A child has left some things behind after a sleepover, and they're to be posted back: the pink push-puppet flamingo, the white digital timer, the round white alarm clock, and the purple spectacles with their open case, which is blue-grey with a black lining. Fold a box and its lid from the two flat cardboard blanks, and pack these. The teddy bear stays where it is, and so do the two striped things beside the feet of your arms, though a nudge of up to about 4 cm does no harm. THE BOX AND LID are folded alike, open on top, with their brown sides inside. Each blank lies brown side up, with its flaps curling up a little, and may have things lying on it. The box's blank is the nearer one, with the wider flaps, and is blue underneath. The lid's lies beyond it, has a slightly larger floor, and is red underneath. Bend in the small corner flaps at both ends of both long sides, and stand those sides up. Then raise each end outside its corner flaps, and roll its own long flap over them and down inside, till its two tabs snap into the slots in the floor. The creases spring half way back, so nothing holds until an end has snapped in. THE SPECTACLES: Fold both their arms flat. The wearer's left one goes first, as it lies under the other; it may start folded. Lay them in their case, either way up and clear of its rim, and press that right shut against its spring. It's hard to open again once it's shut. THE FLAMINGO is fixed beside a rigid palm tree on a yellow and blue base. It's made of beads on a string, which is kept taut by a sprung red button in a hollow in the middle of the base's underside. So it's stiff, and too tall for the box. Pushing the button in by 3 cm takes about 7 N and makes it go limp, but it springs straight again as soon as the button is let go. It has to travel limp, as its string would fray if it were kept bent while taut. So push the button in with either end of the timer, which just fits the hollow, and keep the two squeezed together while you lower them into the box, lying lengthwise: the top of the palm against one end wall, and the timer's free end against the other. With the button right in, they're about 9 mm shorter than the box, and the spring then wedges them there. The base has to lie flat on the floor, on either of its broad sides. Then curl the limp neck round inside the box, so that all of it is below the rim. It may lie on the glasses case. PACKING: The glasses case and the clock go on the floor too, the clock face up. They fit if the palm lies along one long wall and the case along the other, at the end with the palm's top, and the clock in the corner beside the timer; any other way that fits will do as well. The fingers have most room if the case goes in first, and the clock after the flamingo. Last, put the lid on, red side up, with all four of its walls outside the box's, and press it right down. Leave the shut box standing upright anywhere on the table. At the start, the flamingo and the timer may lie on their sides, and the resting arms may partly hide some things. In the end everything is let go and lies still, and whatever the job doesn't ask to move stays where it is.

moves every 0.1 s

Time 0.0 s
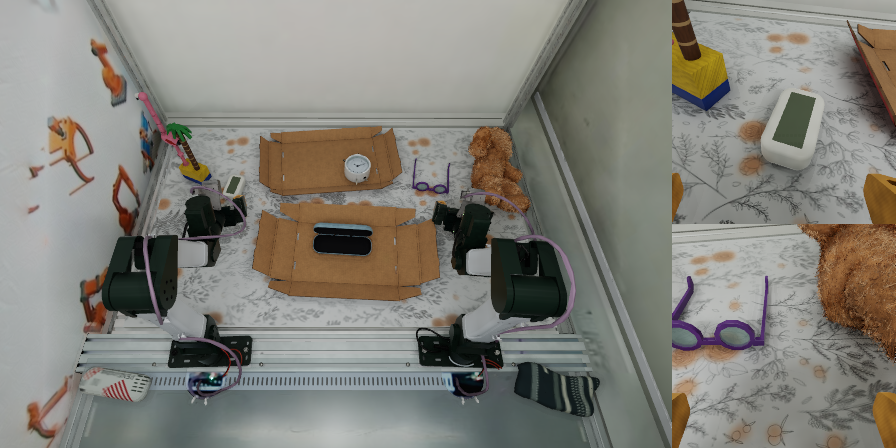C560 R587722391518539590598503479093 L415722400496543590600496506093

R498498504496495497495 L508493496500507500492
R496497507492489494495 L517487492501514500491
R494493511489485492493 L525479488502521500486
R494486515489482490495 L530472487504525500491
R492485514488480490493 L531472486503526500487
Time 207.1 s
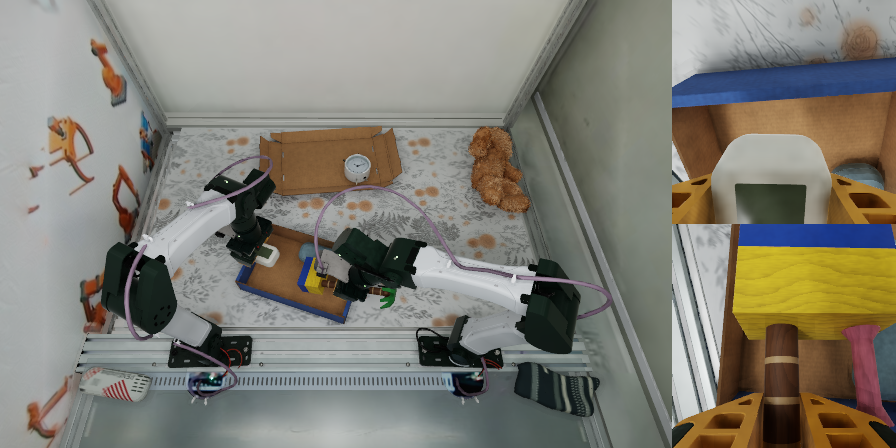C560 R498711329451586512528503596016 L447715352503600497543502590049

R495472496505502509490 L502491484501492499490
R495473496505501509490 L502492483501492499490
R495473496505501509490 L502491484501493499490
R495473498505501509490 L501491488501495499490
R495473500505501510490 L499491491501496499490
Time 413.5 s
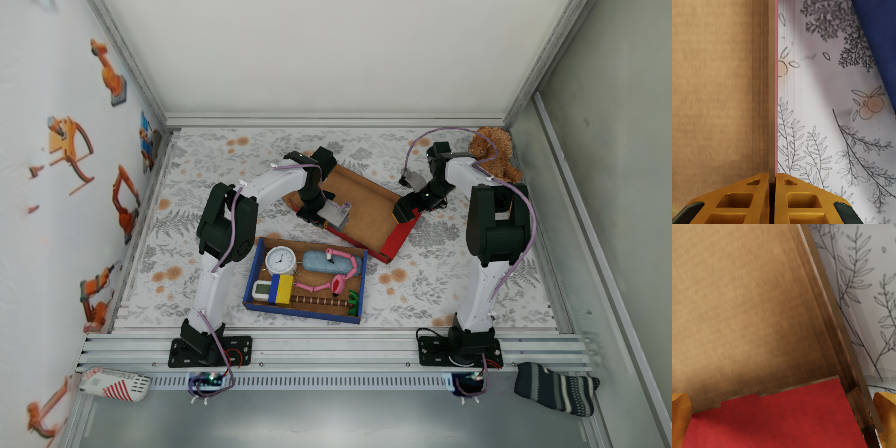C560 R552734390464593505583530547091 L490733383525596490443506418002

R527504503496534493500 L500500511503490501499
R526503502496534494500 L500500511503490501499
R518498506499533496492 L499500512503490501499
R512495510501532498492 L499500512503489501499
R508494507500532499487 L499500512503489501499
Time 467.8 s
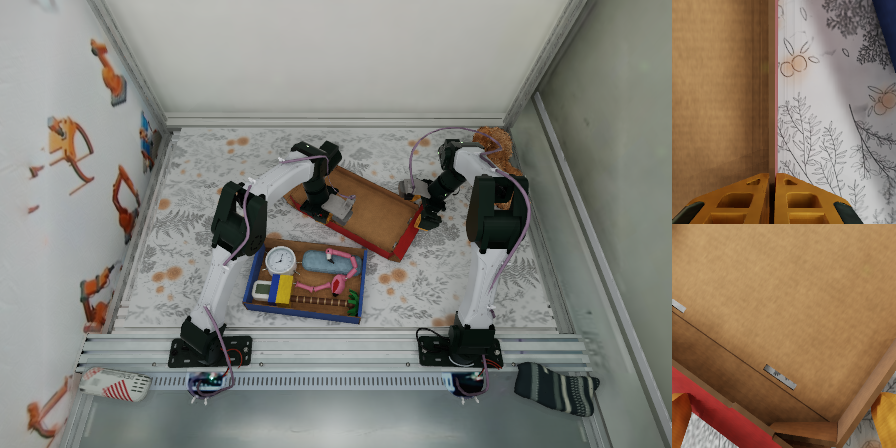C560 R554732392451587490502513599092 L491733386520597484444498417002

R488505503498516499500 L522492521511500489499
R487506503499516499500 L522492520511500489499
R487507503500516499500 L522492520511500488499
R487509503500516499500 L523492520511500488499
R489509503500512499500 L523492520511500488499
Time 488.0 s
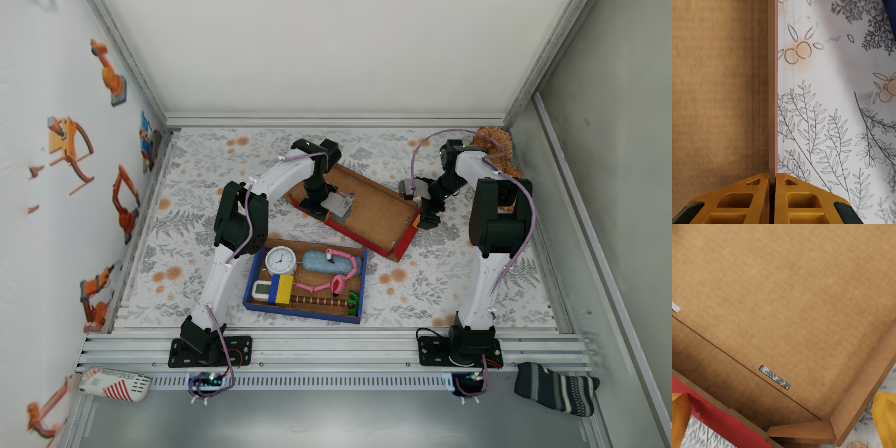C560 R553731393448586496499504600092 L490733388518597483443496418002

R525510513493491499500 L514497511505497494499
R533512515494491498500 L511498508504498495499
R538513516494491498500 L508499506503498496499
R541516516497494499500 L506500504502498497499
R542517515500496501500 L505501503501498498499
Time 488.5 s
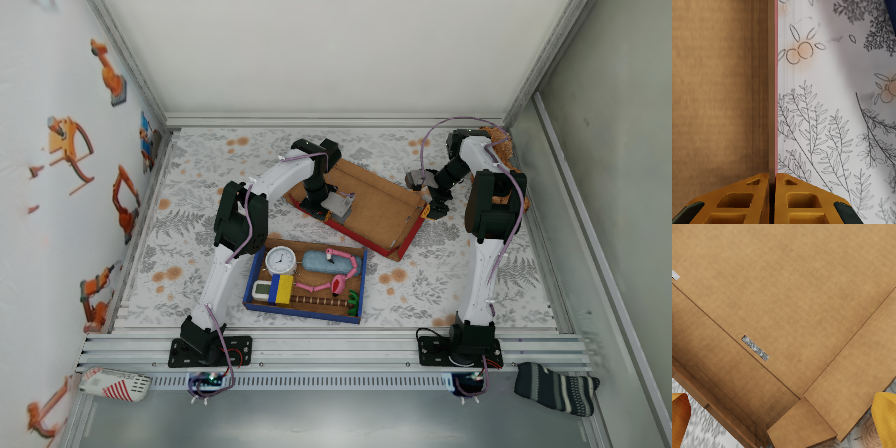C560 R558730399446583485487509599092 L490733388518597483444496417002

R540518514502498501500 L505501502500498499499
R536517515503498501500 L505501502
R531518515503499500500 L505501502499498499499
R525521511502500500500 L504501502
R521524508502501500500 L505501502
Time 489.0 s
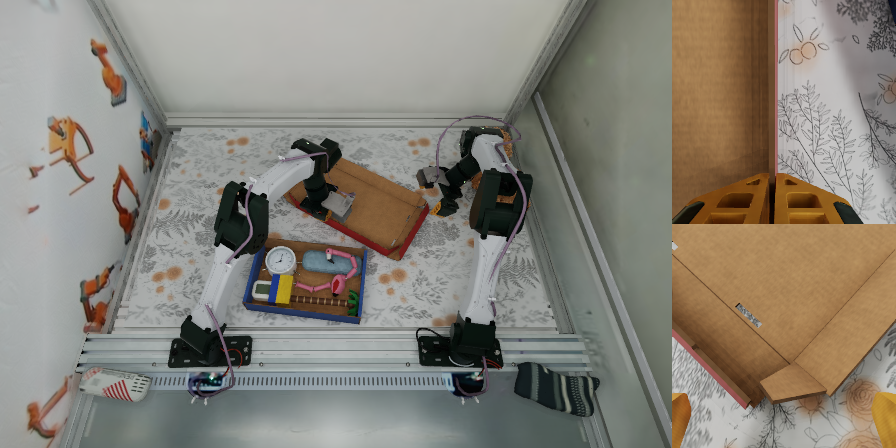C560 R564730401441580487484504599092 L491733388519597484444497417002

R520526506502503500500 L504501500
R519529505501503500500 L505501500
R520532507502504500500 L505501500
R520530511505504500500 L504501500
R521529511505504499500 L504501500
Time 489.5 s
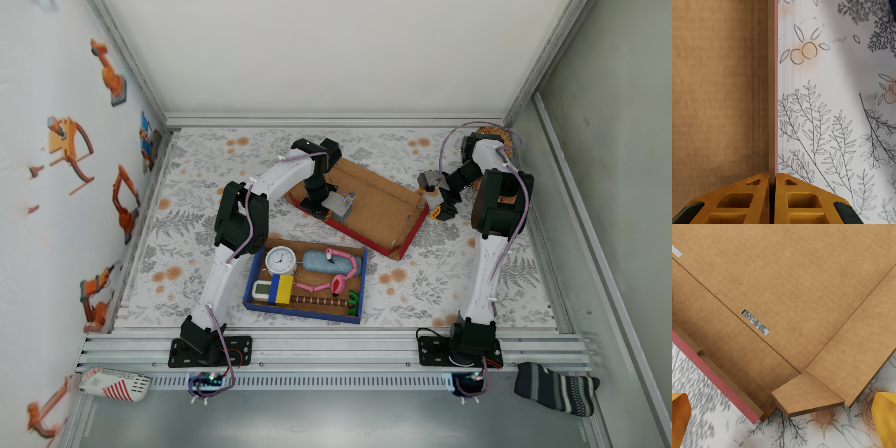C560 R563733399436576486485505599092 L491733389519597484444497417002

R521525512504503497500 L504501500
R521521514505502496500 L505501500
R521520513504502495500 L504501500
R521521513504502495500 L504501500
R522521513504502495500 L504501499
R522521513504502495500 L504501499
R522521513504502495500 L504501499
R522521513504502494500 L504501500
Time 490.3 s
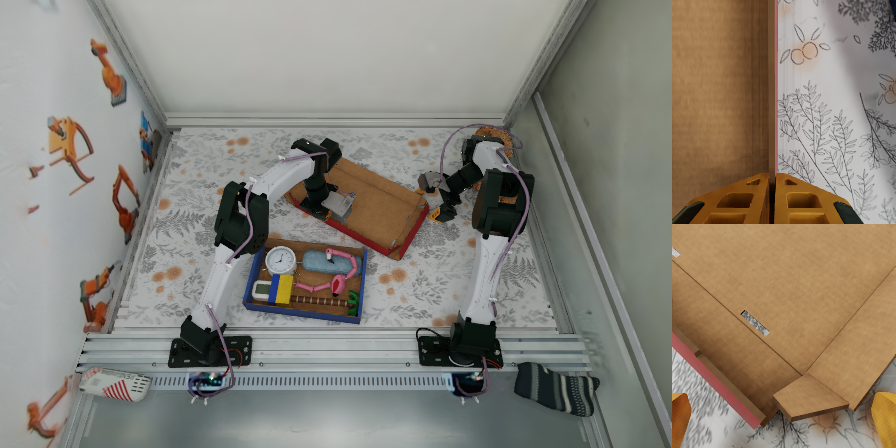C560 R563734400435575487486504599092 L491733389519597484444497417002

R522521513504502494500 L504501500
R520519511503502495500 L504501500
R517517510503501495500 L504501499
R516517509503501495500 L504501500
R516517509503501495500 L503501499
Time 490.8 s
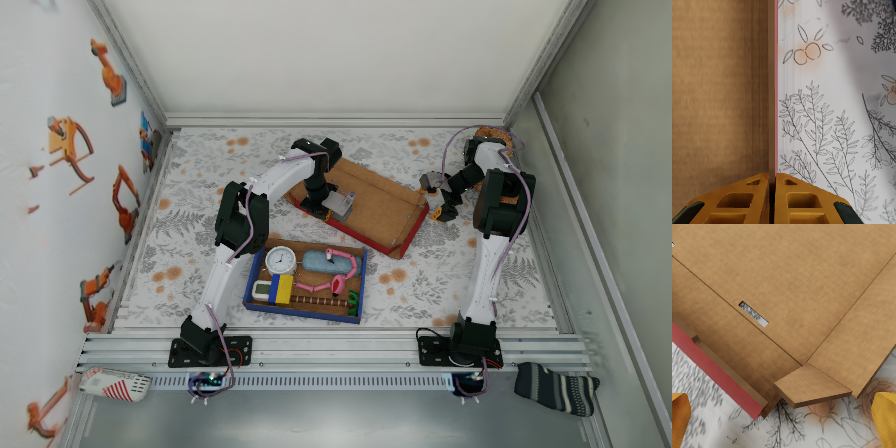C560 R565735400435575489487503599092 L491733389519597484445497417002

R516517509502501495500 L502501499
R516517508502501495500 L502501499
R516517508502501495500 L502501499
R516516508502501495500 L502501499
R516516508502501495500 L502501499
R516516508502501495500 L502501499
R516516508502501495500 L502501499
R516516508502501495500 L502501499
R514514508502501495500 L502501499
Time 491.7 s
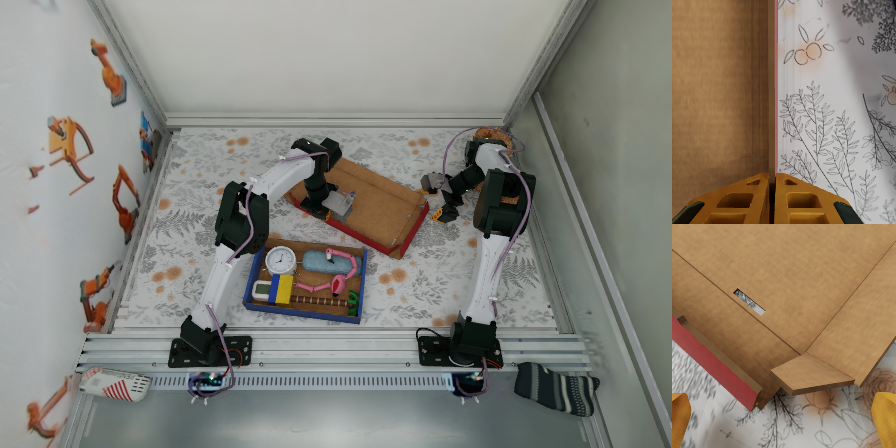C560 R567737401435576490488503599092 L491733389519597484445497416002

R511509506502500495500 L502501499
R505504504502500497500 L502501499
R503501503 L502501499
R502501502 L502501499
R502500502 L501501499
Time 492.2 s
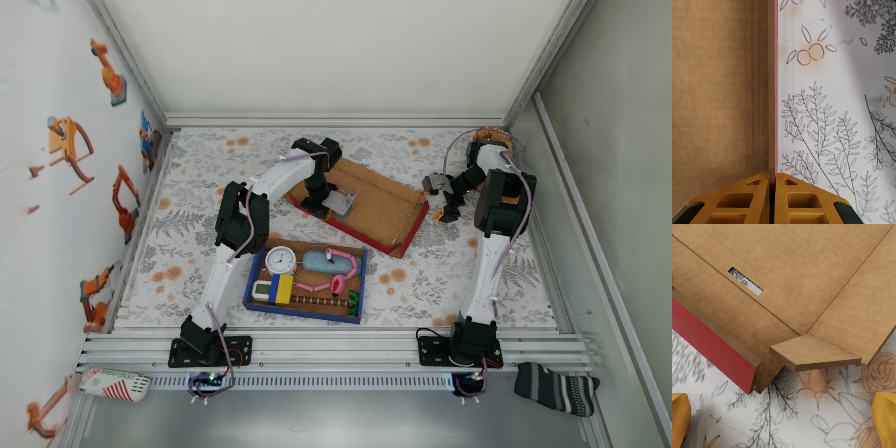C560 R568739402437577491488502599092 L491733389519597484446497416002

R502500501 L501501498
L501501498
R494500504500498498500 L501501498
R488500506500497497500 L501501498
R484500507500496497500 L501501498
R482501503499496497500 L501501499
R483501501499496497500 L502501498
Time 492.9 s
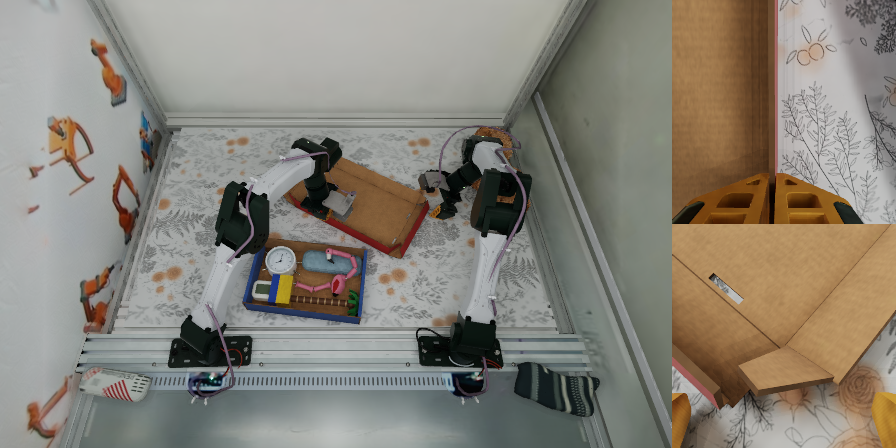C560 R565738405439578491485499599092 L491733389519597484446497416002

R487500500499497496500 L503501498
R490499502500497495500 L503501497
R491499503500498495500 L504501497
R490498504501497495500 L505501496499501498499
R489498504501497495500 L506500496
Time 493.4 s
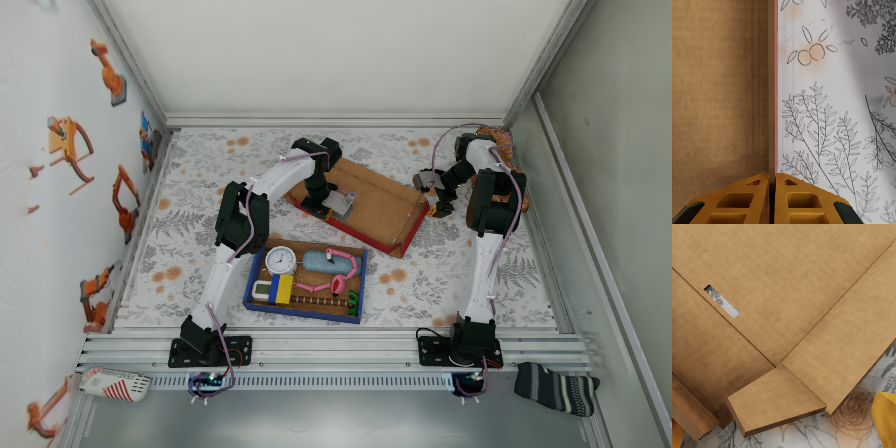C560 R563738406443581490480498598092 L491733389519597484446497416002

R490499503500498496500 L505501495
R490499501 L505501495
R490499500 L505501495499502498499
R490499500 L505500495499502498499
R490499500 L505501495499502498499
R490499500 L505501495499502498499
R490499500 L505501495499502498499
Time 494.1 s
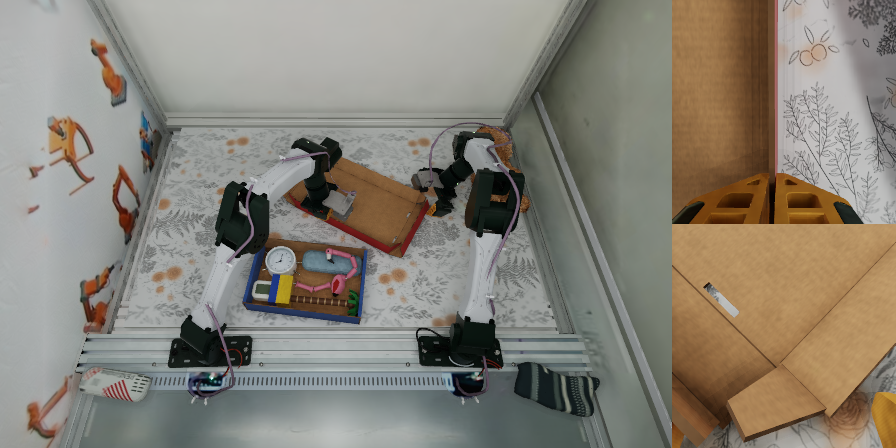C560 R563738407445583490479498598092 L491733389519597484447497415002

R490499500 L505501495499502498499
R491499500 L505501495499502498499
R491499500 L505500495499502498499
R491500500 L505501495499502498499
R491500500 L505501495499502498499
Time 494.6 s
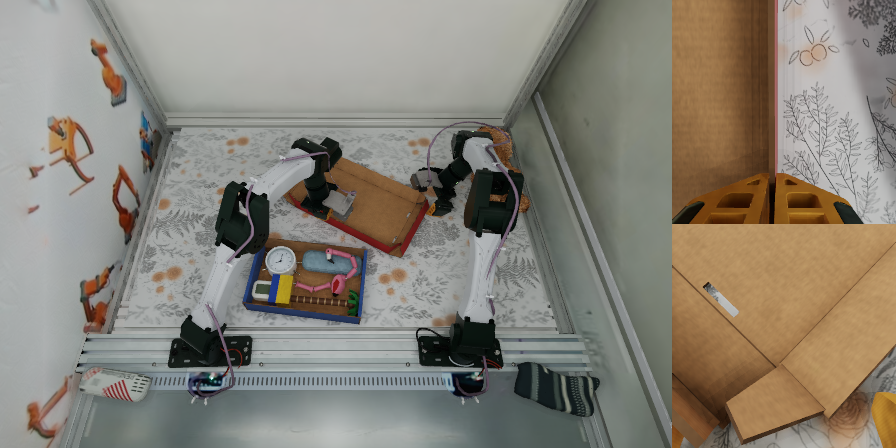C560 R563738407447584489479499598092 L491733389519597484447497415002

R491500500 L505501495499502498499
R490499498499500500500 L505500496499502498499
R490499496499499498500 L505500497498502498499
R489498495498499495500 L505500498
R490497494498498494500 L506499499
R490495492499499496500 L508499501500502497499
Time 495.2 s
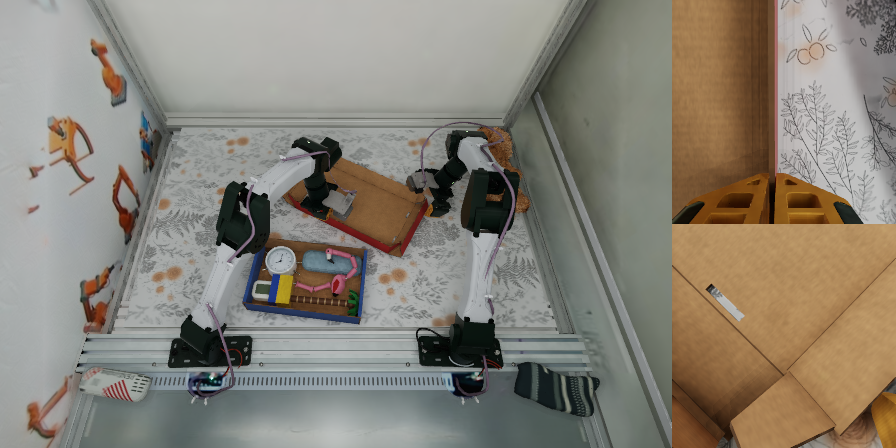C560 R562739406453587486477503597092 L491733389518597483448495415002

R489492490500500500500 L510498503502503496499
R488490488 L511498505503503495499
R488488487501500503500 L513498507504503495499
R488488488502500503500 L514497508505503494499
R488487486501499504500 L516497510505503494499
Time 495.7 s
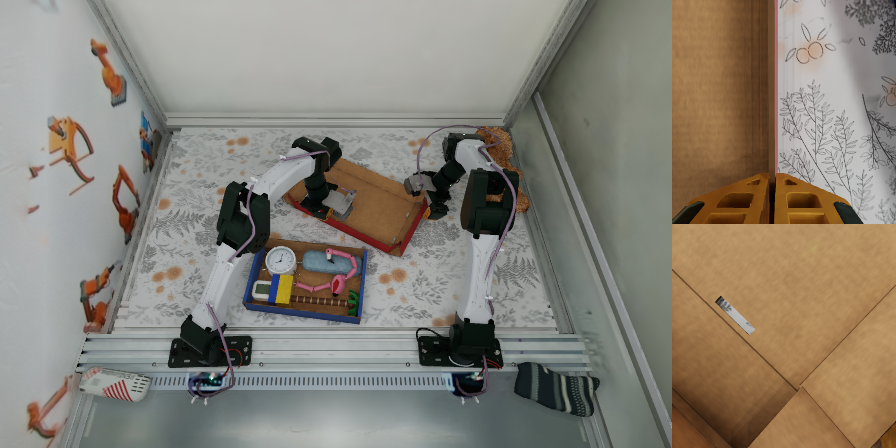C560 R560740404453588487478503598092 L491733389518597482448494415002

R487487485500499504500 L516496510506503493499
R485487483500498505500 L517496511506503493499
R484486481499498505500 L518495512507503492499
R483486480499498506500 L519495513508503492499
R484486481498498505500 L519495513508503492499
